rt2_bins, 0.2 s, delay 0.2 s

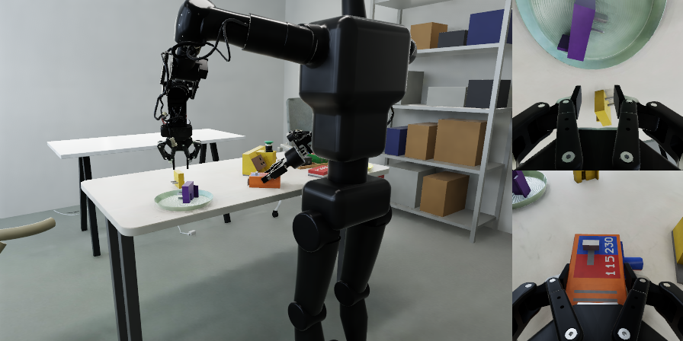R 303 97 31, 53 62 -58, 76 -65 0, 69. L 350 410 112, 35 -16 -92, 43 90 0, 41. Camera -728 878 369, 79 -57 -23, -59 -81 0

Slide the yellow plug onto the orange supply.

0 128 128 128 128 128 128 172 154 119 127 128 128 150 132
